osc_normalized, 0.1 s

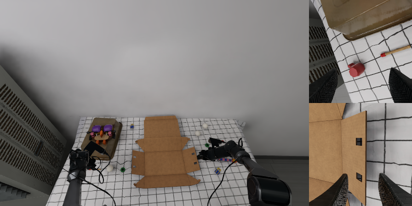R 291 -232 91, 17 43 -89, 8 -90 -42, 36. L 243 429 165, 34 35 -87, -36 -81 -47, 62. Camera -67 48 936, 69 1 -73, 1 -100 0

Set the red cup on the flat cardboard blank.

[-0.006, -0.002, 0.003, -0.009, -0.002, -0.004, 0.29, 0.013, 0.051, -0.047, -0.003, 0.106, -0.030, -0.22]
